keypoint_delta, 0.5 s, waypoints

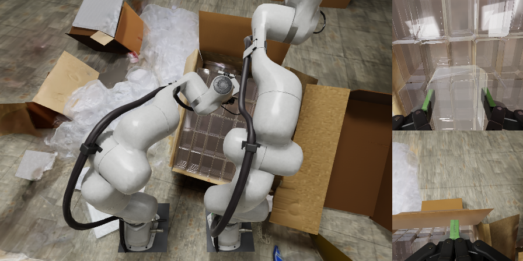R 377 461 851, 19 66 73, 96 2 -27, 0. L 138 816 708, 9 85 52, 96 5 -26, 73. Camera 1380, 2 84 54, 100 -2 0

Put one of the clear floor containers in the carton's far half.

R500500500 L590536512483491512538498499
